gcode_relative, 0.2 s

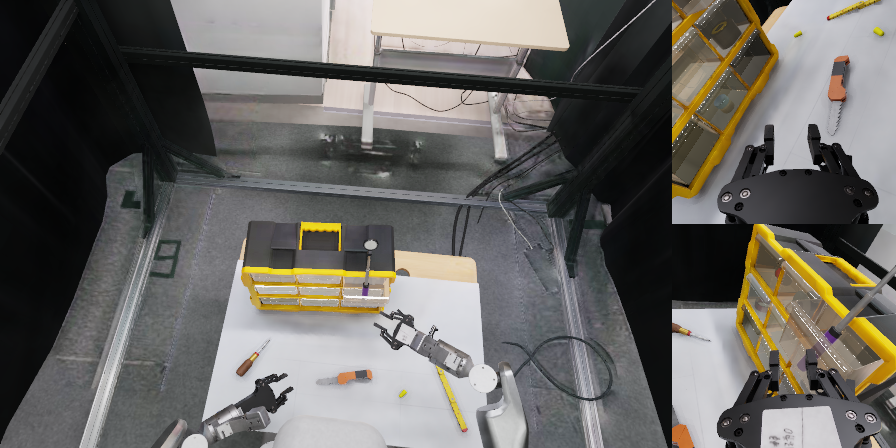R 382 -89 299, 45 88 -16, 86 -38 34, 24. L 234 141 147, 64 -72 -28, -75 -50 -43, 31. Camera 56 15 1346, 48 3 -87, 10 -99 2

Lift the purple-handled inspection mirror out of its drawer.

T1 G91 G1 X20.6 Y1.1 Z11.6 A3.1 B6.9 C1.8 S23.4
T2 G91 G1 X-3.8 Y-16.7 Z3.7 A-3.9 B6.3 C-0.8 S29.8
